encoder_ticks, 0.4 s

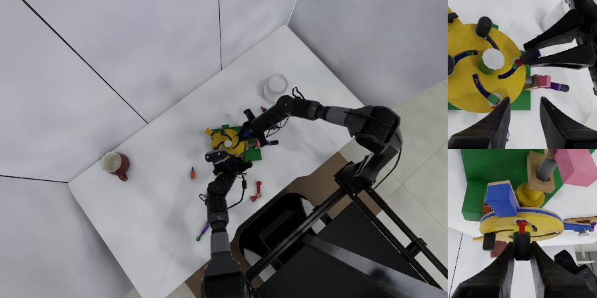R joints 19 111 -68 62 42 77, 372 -54 130, 18 69 -71, -97 25 0, 17. L joints -31 101 -56 -74 26 52, 321 7 142, 27 -67 -69, -42 -73 55, 32. Camera 240 140 1022, 15 -12 -98, -63 -78 0
2268,3312,1276,2751,2526,2926,17,1690,3203,1412,1209,2346,2638,32

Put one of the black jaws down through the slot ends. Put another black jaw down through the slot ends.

2266,3320,1278,2760,2523,2912,2,1690,3203,1412,1209,2345,2638,32
